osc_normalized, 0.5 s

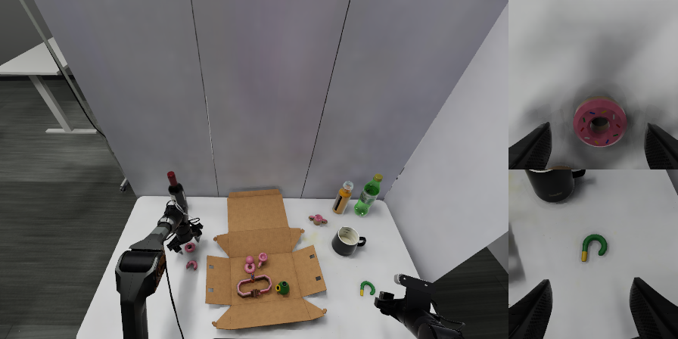R 190 -355 215, 61 -12 -78, -24 -97 -4, 55. L 424 304 34, 0 0 -100, 70 -72 0, 69. Camera -46 32 945, 71 2 -71, 3 -100 1

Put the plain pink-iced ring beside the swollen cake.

[-0.007, 0.001, -0.008, 0.000, 0.000, 0.000, -0.10, -0.001, 0.000, -0.042, 0.000, 0.000, 0.000, -0.39]
